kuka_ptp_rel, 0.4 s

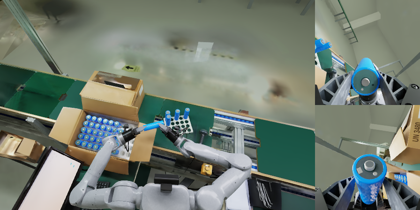R joints -9 -38 -18 -116 159 -15 30, 442 57 350, 53 82 20, 25 8 -97, 39. L joints 98 -28 -93 -114 -132 39 -13, 414 140 349, 49 -87 7, -33 -11 94, 39. Camera -82 30 1354, 56 4 -83, 6 -100 0

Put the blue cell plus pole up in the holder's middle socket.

R: PTP_REL {A1 -0.14, A2 0.04, A3 0.16, A4 0.00, A5 -0.09, A6 0.02, A7 -0.09}
R: GRIP(0.0)
L: PTP_REL {A1 0.29, A2 -0.01, A3 -0.15, A4 -0.33, A5 -0.04, A6 -0.16, A7 0.09}
L: GRIP(54.4)
